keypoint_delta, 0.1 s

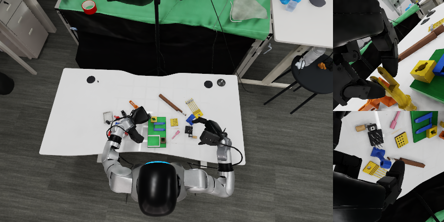R 146 912 229, -70 70 -11, -25 -9 96, 93, tips -4 29 133, -7 141 128, -42 45 65. L -147 1019 348, -14 87 48, -95 1 -31, 19, tips 15 -72 125, 13 -98 130, -36 -43 60. Camera 1091, 0 93 36, 100 0 0

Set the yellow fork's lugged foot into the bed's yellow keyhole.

R500500500501501496498500504t500500500i500499500 L501494500516500505479501493
